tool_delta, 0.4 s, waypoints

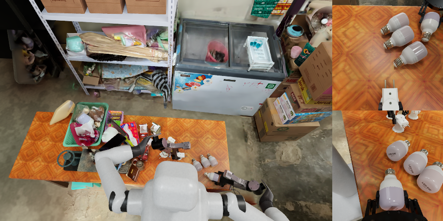R 321 1355 274, -73 59 35, 41 -3 91, 48. L 80 1344 421, 50 87 -1, -2 0 -100, 34. Camera 1384, 0 87 50, 100 0 0

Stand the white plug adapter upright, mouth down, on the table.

R498499500500499501515 L497502503500499499516
